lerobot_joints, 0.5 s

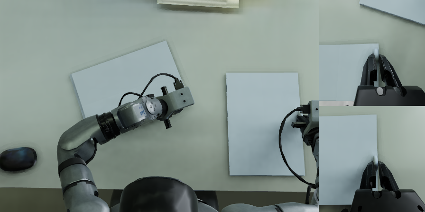R joints -28 -79 60 30 88 10 19, 260 -389 22, 57 2 -82, 2 -100 -1, 9. L joints -63 32 -63 1 -51 53 -6, 287 -45 34, 23 -56 -80, -93 -36 -2, 9. Camera 109 11 992, 18 0 -98, 2 -100 0
{"right_j1.pos": -27.6, "right_j2.pos": -79.2, "right_j3.pos": 60.5, "right_j4.pos": 30.1, "right_j5.pos": 88.4, "right_j6.pos": 9.5, "right_j7.pos": 18.6, "right_grip.pos": 11, "left_j1.pos": -63.1, "left_j2.pos": 32.1, "left_j3.pos": -63.1, "left_j4.pos": 1.4, "left_j5.pos": -50.7, "left_j6.pos": 53.5, "left_j7.pos": -6.3, "left_grip.pos": 11}

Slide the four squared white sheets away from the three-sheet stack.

{"right_j1.pos": -27.6, "right_j2.pos": -79.2, "right_j3.pos": 60.5, "right_j4.pos": 30.1, "right_j5.pos": 88.4, "right_j6.pos": 9.5, "right_j7.pos": 18.6, "right_grip.pos": 0, "left_j1.pos": -63.2, "left_j2.pos": 28.0, "left_j3.pos": -55.5, "left_j4.pos": 13.9, "left_j5.pos": -64.9, "left_j6.pos": 57.5, "left_j7.pos": 13.3, "left_grip.pos": 0}
